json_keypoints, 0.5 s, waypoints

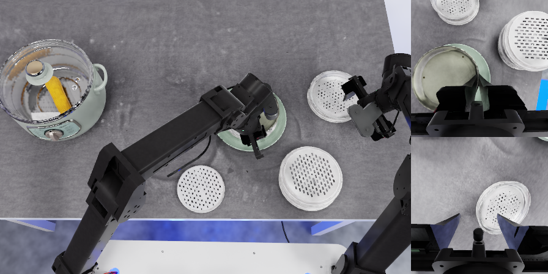R 406 -385 33, 21 10 -97, 85 47 23, 86. L 341 -119 63, 11 -44 -89, -97 -24 0, 3. Camera -1 -3 884, 37 2 -93, 0 -100 -2
{"right": {"points": [381.1, -397.9, 149.6, 360.7, -410.6, 20.5, 451.2, -360.3, 45.1]}, "left": {"points": [327.7, -66.5, 170.1, 329.3, -122.1, 63.2, 351.8, -116.5, 63.1]}}

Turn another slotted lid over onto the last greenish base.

{"right": {"points": [379.6, -399.5, 148.3, 393.1, -390.5, 29.0, 410.2, -380.9, 33.4]}, "left": {"points": [326.5, -66.4, 190.8, 321.1, -123.2, 83.5, 358.1, -113.7, 83.4]}}
